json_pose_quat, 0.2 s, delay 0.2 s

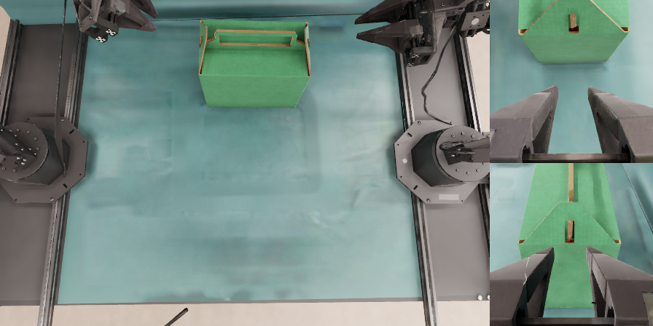R 203 -218 232, 0 97 -25, 100 0 0, 23. L 206 169 243, -1 -61 -79, -100 1 0, 22. Camera -137 12 681, 19 -2 -98, 0 -100 2
{"right": {"position": [0.203, -0.218, 0.232], "rotation": [0.432, -0.559, -0.560, -0.433], "gripper": 0.023}, "left": {"position": [0.206, 0.169, 0.243], "rotation": [0.230, 0.667, -0.672, 0.227], "gripper": 0.022}}

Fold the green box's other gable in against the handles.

{"right": {"position": [0.204, -0.218, 0.230], "rotation": [0.431, -0.560, -0.559, -0.434]}, "left": {"position": [0.207, 0.168, 0.247], "rotation": [0.231, 0.663, -0.675, 0.226], "gripper": 0.023}}
